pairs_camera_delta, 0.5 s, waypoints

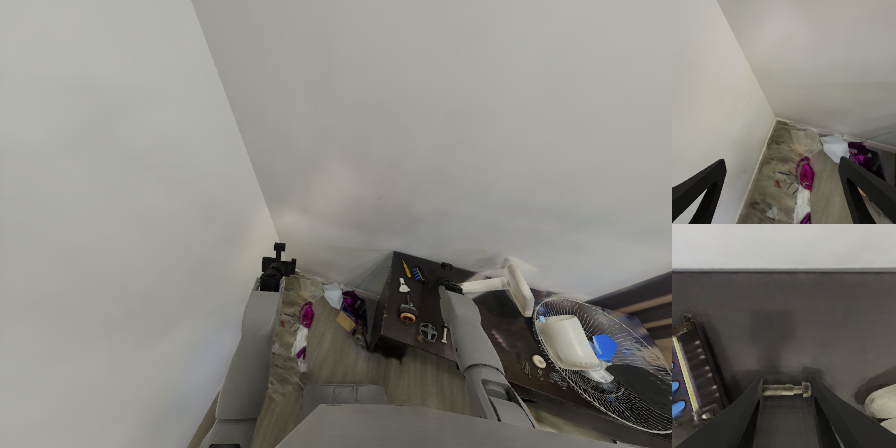R 526 291 983, 22 3 98, 94 25 -22, 38. L -242 163 841, -10 -17 98, 99 11 12, 89. Base. Camera 958, 0 -66 -75

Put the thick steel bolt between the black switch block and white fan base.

R: position x=-1 y=+5 z=+10 rotation rx=+0.4 ry=-0.1 rz=+0.1 grip=-38
